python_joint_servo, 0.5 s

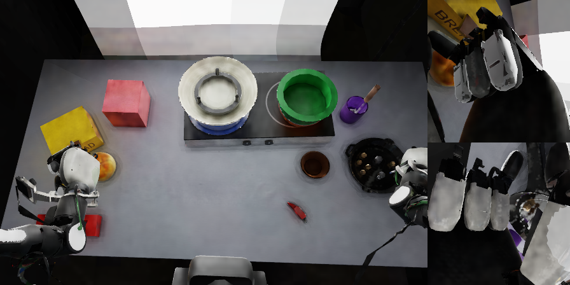R joints -75 -56 68 -93 -49 61, 356 -512 18, 0 0 -100, -88 48 0, 31, tips 44 100 67, 46 43 73, 26 75 5, 39 74 -10, 51 73 -28. L joints 74 -46 42 123 66 -36, 359 405 90, 12 56 -82, 97 -23 -1, 0, tips 21 -84 72, 19 -57 73, 18 -73 13, 35 -73 3, 51 -72 -7. Camera 150 -8 870, 36 4 -93, 2 -100 -4
right.servo_j([-1.312, -0.976, 1.187, -1.628, -0.856, 1.068])
right.gripper.move(0.031)
right.move_thumb(0.044, 0.100, 0.067)
right.move_index(0.046, 0.043, 0.073)
right.move_middle(0.026, 0.075, 0.005)
right.move_ring(0.039, 0.074, -0.010)
right.move_little(0.051, 0.073, -0.028)
left.servo_j([1.294, -0.804, 0.733, 2.144, 1.152, -0.630])
left.gripper.move(0.000)
left.move_thumb(0.021, -0.084, 0.072)
left.move_index(0.019, -0.057, 0.073)
left.move_middle(0.018, -0.073, 0.013)
left.move_ring(0.035, -0.073, 0.003)
left.move_little(0.051, -0.072, -0.007)

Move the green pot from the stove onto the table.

right.servo_j([-1.290, -0.909, 1.134, -1.615, -0.838, 1.044])
right.gripper.move(0.038)
